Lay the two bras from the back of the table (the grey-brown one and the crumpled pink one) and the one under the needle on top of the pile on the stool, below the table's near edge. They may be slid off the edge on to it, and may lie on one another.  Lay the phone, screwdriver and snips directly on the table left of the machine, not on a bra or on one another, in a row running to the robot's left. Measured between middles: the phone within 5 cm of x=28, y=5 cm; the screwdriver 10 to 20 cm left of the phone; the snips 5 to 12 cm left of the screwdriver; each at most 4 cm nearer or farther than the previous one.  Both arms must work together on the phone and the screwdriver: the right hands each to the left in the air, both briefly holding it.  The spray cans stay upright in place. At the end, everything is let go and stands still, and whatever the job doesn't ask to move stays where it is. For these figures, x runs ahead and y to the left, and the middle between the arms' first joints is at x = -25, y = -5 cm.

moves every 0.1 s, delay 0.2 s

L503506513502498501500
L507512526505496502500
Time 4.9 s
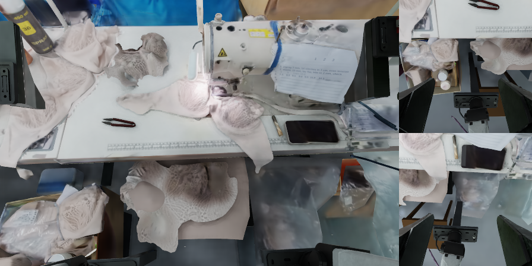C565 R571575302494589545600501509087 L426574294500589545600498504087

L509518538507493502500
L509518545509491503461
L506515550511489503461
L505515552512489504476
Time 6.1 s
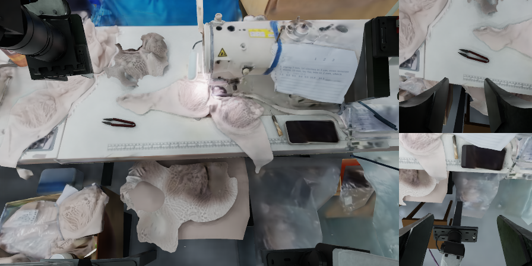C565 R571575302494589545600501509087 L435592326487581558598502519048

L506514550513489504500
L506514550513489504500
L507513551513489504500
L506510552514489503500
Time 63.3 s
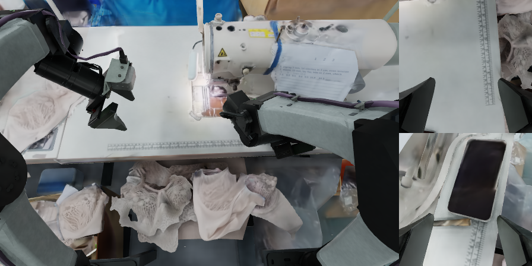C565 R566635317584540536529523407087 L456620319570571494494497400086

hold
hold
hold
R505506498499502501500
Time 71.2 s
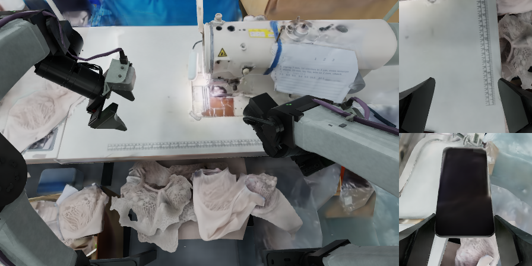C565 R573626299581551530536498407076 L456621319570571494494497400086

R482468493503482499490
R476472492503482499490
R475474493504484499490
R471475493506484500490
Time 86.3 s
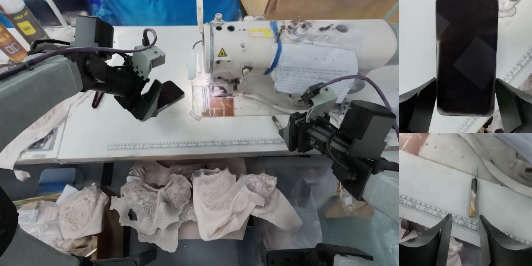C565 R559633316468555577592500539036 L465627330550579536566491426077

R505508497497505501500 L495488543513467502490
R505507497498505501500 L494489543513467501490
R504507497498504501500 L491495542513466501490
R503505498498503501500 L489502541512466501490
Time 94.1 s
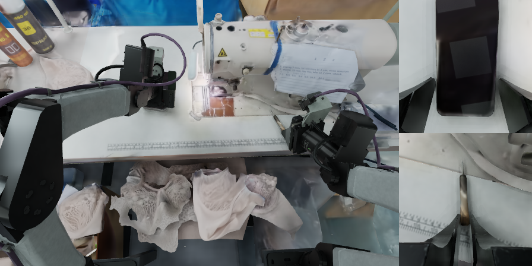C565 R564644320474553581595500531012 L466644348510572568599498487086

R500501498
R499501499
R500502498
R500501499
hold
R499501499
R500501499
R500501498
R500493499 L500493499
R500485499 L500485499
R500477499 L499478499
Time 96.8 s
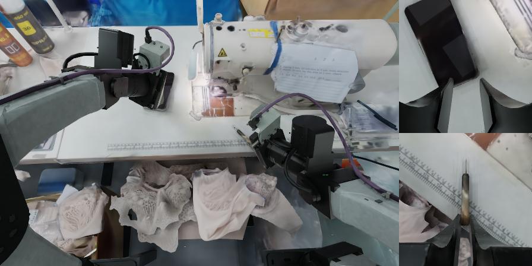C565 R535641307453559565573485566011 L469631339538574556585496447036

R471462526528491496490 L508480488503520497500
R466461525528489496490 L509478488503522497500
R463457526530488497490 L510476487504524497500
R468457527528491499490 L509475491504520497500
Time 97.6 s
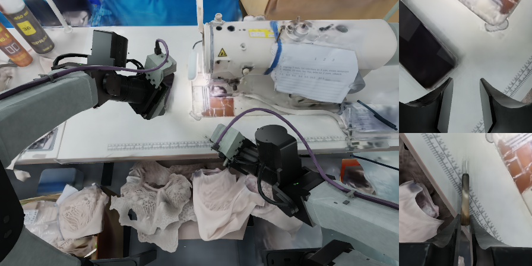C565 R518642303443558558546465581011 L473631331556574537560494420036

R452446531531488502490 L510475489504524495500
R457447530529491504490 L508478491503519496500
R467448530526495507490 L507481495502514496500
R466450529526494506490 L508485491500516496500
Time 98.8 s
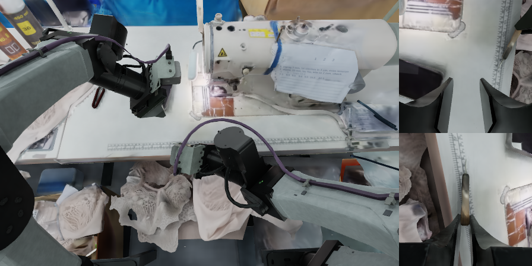C565 R499641302434557548513445583011 L477623324569571510514500401036

R484462520515501511490 L514490470495528495500
R488469515512501510490 L515491470495526495500
R491476510509500508490 L513492474494520495500
R493482507507500506490 L511495479494513495500
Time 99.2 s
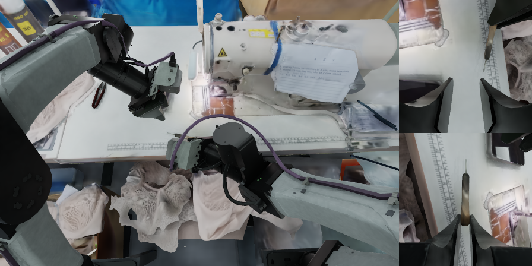C565 R496635307432550554516438577011 L479622320569572490485501401036

R494486505505500505490 L510497484494507495500
R496490503503500504490 L511499486494504495500
R498494502 L512501487493503496500
R499498500 L512503487493502496500
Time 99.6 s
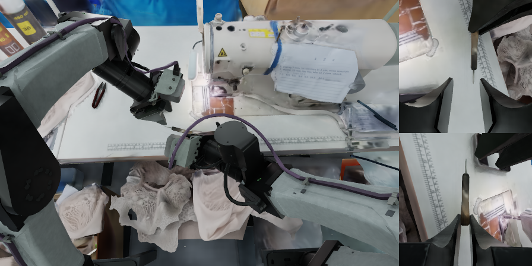C565 R494631309430543557519435573011 L481622317568572482473502404036

L510503488493501496500
L508502489493501496500
L507499493494500495500
R501502499 L507498494495500495500
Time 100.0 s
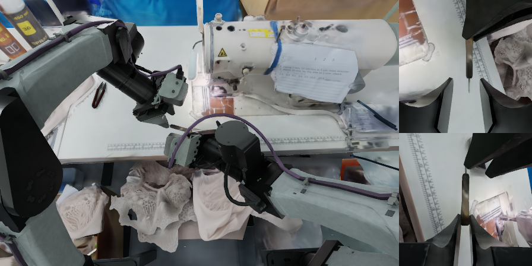C565 R494629310429541558520434572011 L483623315567571480471500404036

L507498494495500495500
L507499494495500496500
L506499494495500496500
L504500495496500498500
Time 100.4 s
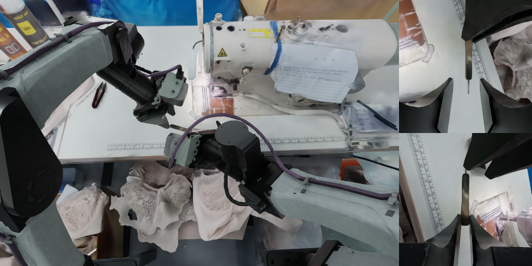C565 R494629310429541558520434572011 L483623315568570479471500404036

L503499495496501499500
L501498495
L500498497
L500496500
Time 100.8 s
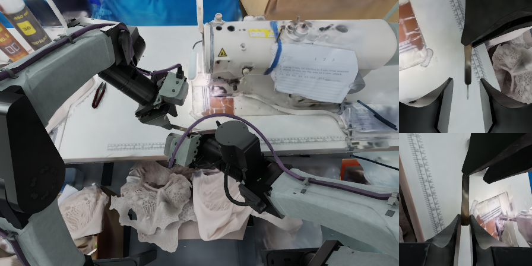C565 R494629310429541558520434572011 L484624314570568477471498404036

L500496502
L500497502
L500498502
hold
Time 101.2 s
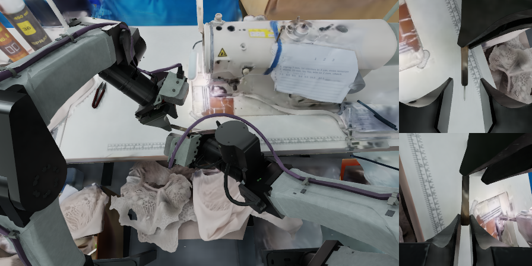C565 R494629310429541558520434572011 L485623313570567476470496405036

hold
hold
hold
hold
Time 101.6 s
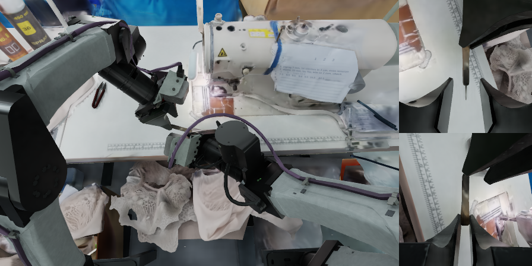C565 R494629310429541558520434572011 L485623314570567476470497405036

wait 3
L503506499
L507510498
L507511498
L505515499
L502517501
L501518502
L501514503
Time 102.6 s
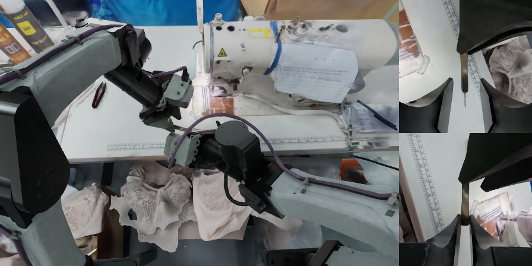C565 R494629310429541558520434572011 L487624312569567474468497405036

L501514503
L501515502
L501518501
L502518501
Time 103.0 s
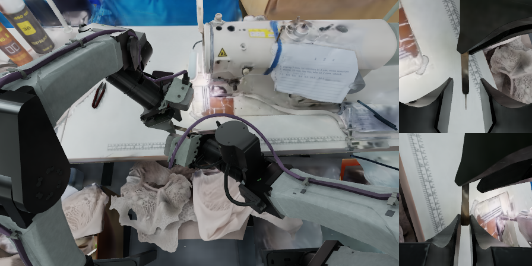C565 R494629309430541558520434572011 L487626313569567475468497405036

L502515502
L501511502
L500509502
L500508501
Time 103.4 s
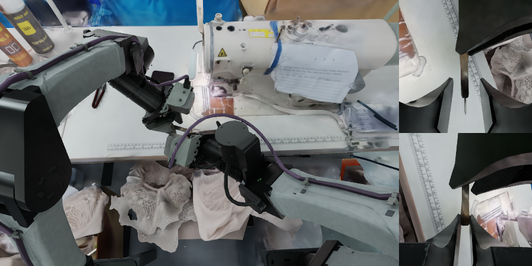C565 R494629309430541558520434572011 L487629312569567474468497405036

L500508501
L500508501
L500506501
L500504502
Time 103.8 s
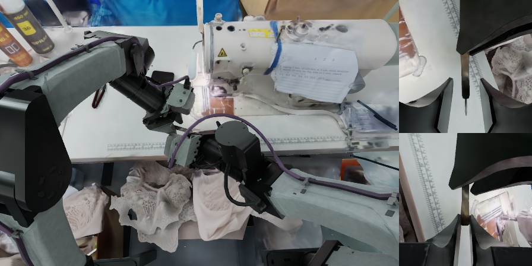C565 R494629309430541558520434572011 L488630312569567475469497405036

L500502501
hold
hold
hold
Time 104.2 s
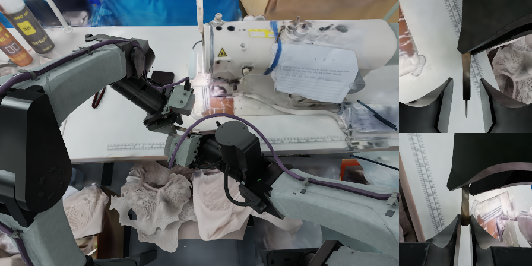C565 R494630309430541558520434572011 L488631313570568476470497405036

hold
L499499500500500500464
L499499500500500500464
L500499500501500500482
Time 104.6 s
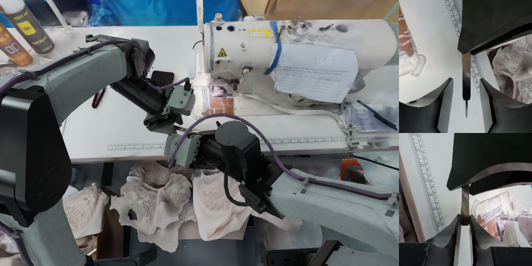C565 R494630309430542558520434572011 L488631313570568476470497405027

L499499500501500500493
L500499500501500500493
L499498500501500500493
L499498501
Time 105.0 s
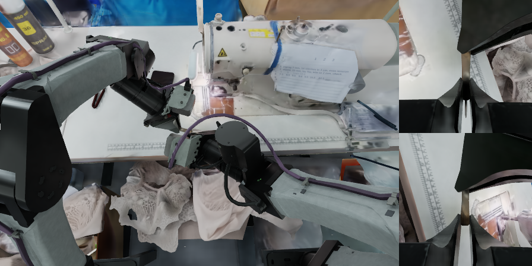C565 R494630309430542557520434573011 L488631313570567476470496405008

L500498501
L499498501
L499498501
L500498501
L500498501
L500498501
hold
L500498501
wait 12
R500499500500500500526
R500499500500500500526
R500499500500500500521
hold
L499501498
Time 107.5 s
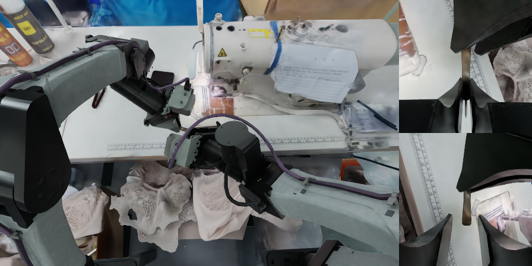C565 R494630309430542557520434573036 L488631313570568477470498405008

L499502498
L499501498
R507495494 L499501498
R515490487 L499501498
R523488481 L499501498
R526493477 L499501498
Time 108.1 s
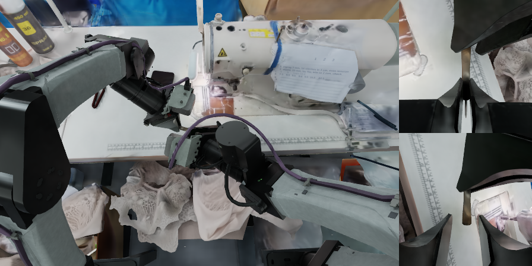C565 R494628309429541558521434572036 L488631313570568477470498405008

R532498479497500496500 L492501505499493500493
R537500480496499495500 L484501511499485500493
R542499482496499495500 L479501517499479500493
R542499482495498494500 L477497525501475500493
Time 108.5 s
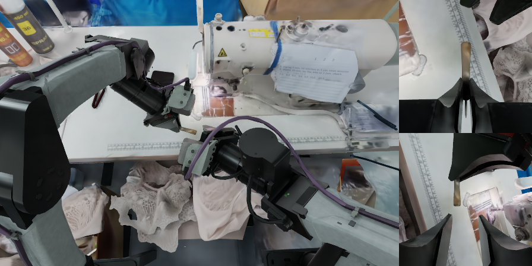C565 R502619303428536560524432570036 L487631313570568477472497404008

R529507483494497494500 L485496524503480499493
R515517485493496493500 L486497525503480499493
R505525488493496493500 L484498526503478499493
R503524492494497493500 L479498529503474500493
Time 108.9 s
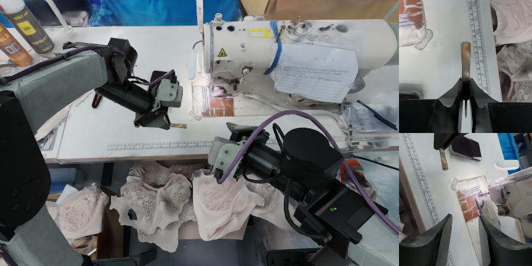C565 R513612301429534562527432568036 L480632316573568491492495400008

R503519494496498495500 L476497532503472500493
R502515496497498495500 L476495534504472500493
R502514496497498496500 L476495536504472500493
R502513497497499496500 L475495535504471500493
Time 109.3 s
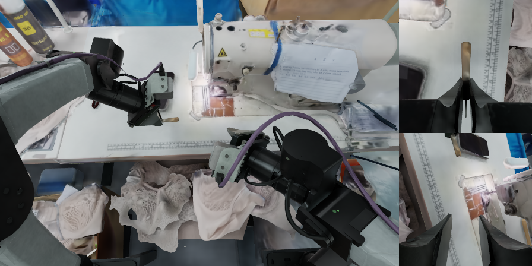C565 R514614299429537559523433571036 L474632320572569506516493401008

R502510498497499497500 L474495536505471500493
R501507499 L474494536505471500493
R501503500 L473493537506471500493
L473492538506471500493
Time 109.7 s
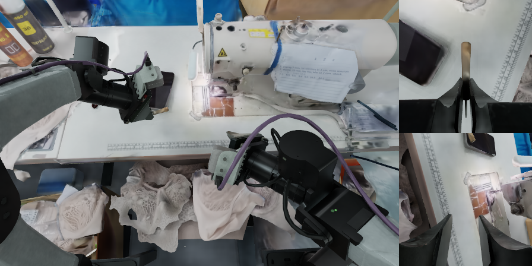C565 R514618298429541557520434573036 L466633326567570524541492409008

L472492537507470500493
L471491538507470500493
L470490538507470500493
L469488539508470501493
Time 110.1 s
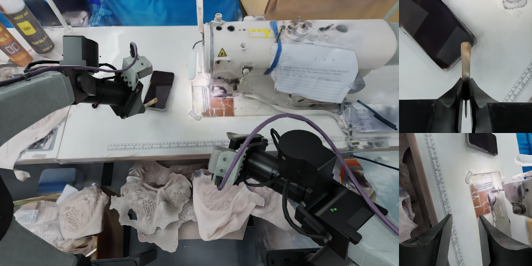C565 R514618298429542557520434573036 L459634332558571540563492423008

L468489538508470501493
L468490537508470501493
L467491537507469501493
L467492537507469501493
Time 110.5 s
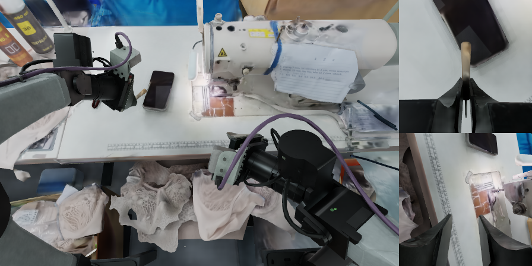C565 R514618298429542557520434573036 L453634337546572552579493440008

L467492538507469501493
L473493535508476501493
L474494536508479501493
L476496536508480501493
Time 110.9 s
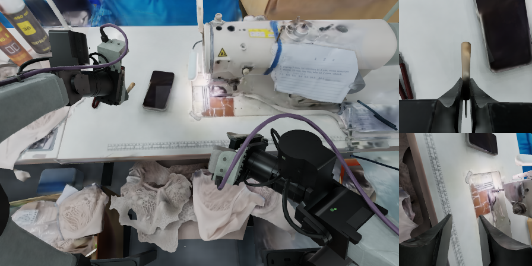C565 R514618298429542557520434573036 L445633342528573562593495465008

L477498536508482501493
L481500532508486501493
L485502529508490501493
L488502527508493502493
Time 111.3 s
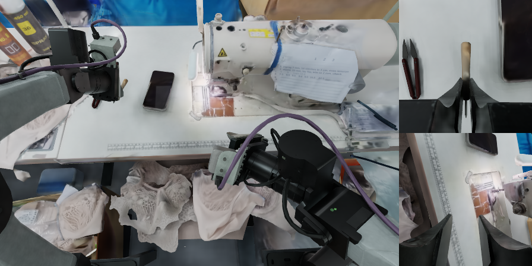C565 R514618298429542557520434573036 L441634345518574565598495479008

L490503526509494502493
L491505525508495501493
L492507524508496501493
L492507521507496501493
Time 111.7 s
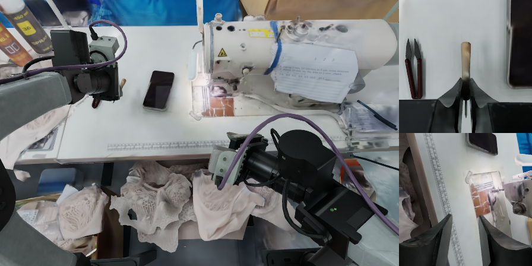C565 R514618298429542557520434573036 L439635346515573567598495483008

L492506519506496501493
L492504518506496501493
L493504517506496501493
L493505517506496501493
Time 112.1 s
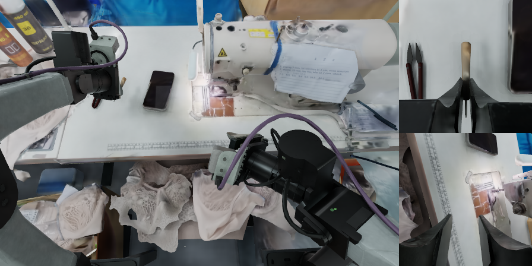C565 R514618298429542557520434573036 L439636348515572568599496483008

L493505517505497501493
L494504514505497501493
L495499512505498501493
L496493511505499501493
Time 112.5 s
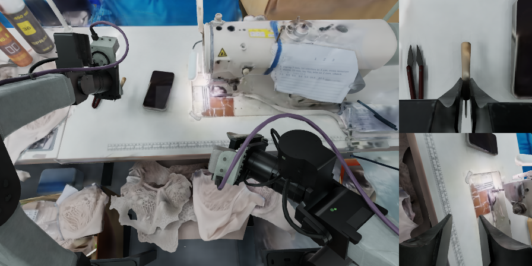C565 R514618298429542557520434573036 L438638349513572568599496485008

L498493508504500500493
L499496504
L500497502
L501498501
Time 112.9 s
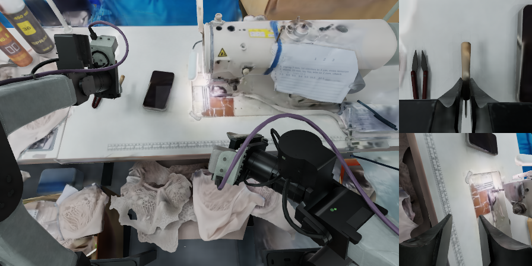C565 R514618298429542557520434573036 L437638351512569571599497486008

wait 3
L500504500
L500508500
L501511500
L500512500
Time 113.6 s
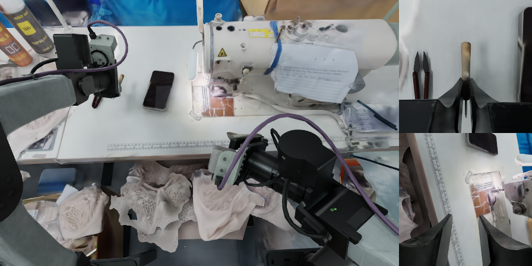C565 R514618298429542557520434573036 L437638352511569572599498487008

L500513499
L501514498
L501515496
L501516495
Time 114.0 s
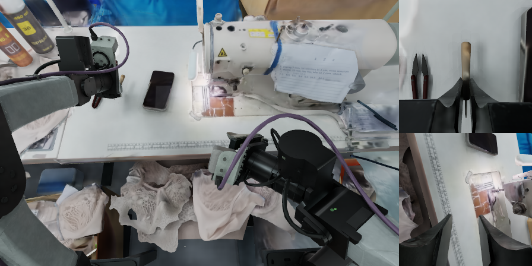C565 R514618298429542557520434573036 L437639353511568572599498487008

L501515493
L501514492
L501513492497500500520
L501512492497500500520
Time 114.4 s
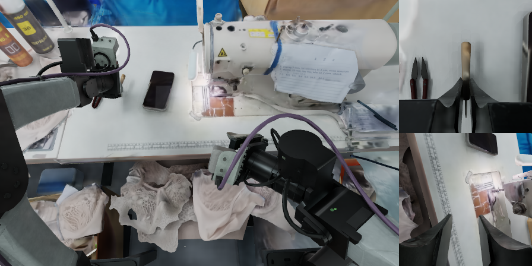C565 R514618298429542557520434573036 L437640354511567573599498487008

L501512491497500500517
L501512491
L501511492
L501508495
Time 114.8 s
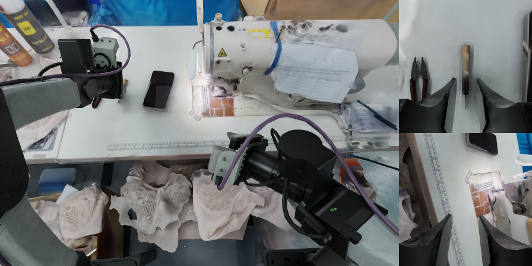C565 R514618298429542557520434573036 L437641354511567573599498487027

L501504497
L501502498
hold
hold
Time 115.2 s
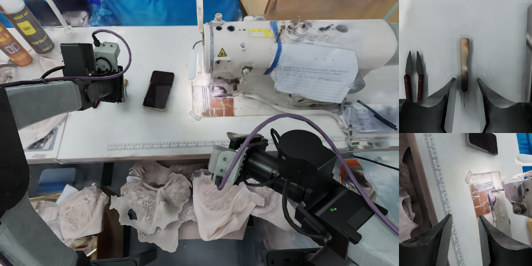C565 R514618298429542557520434573036 L437644352511569572599498487027

hold
L501492500
L500484500
L500476498
L500468497
L497455486
L494441477
L491430471503500500500
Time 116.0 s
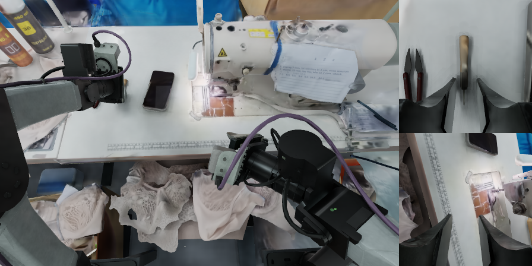C565 R514618298429542557520434573036 L437643351511570570599497487027

L489431464
L490442457
L493452453497502500500
L498470463496504500500
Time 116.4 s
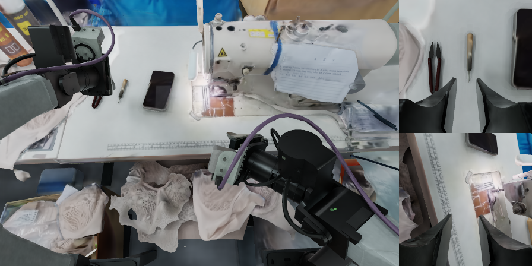C565 R514618298429542557520434573036 L433625345509566574599498490027

L502483473496505500500
L504493482496505499500
L505496486496504499500
L504494488498504499500
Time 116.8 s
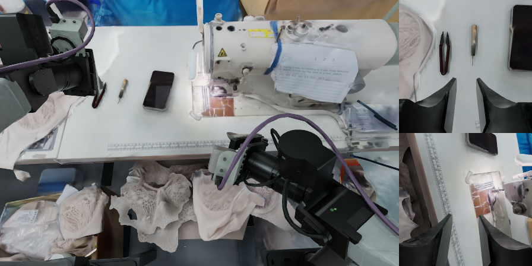C565 R514618298429542557520434573036 L431616338508567574600499491027

L504493490499504499500
L503491492500503500500
L502491495
L501493498
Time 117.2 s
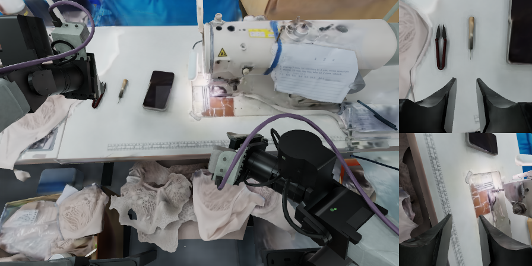C565 R514618298429542557520434573036 L432617336510569571599498489027

L501497500
L500500500
hold
hold
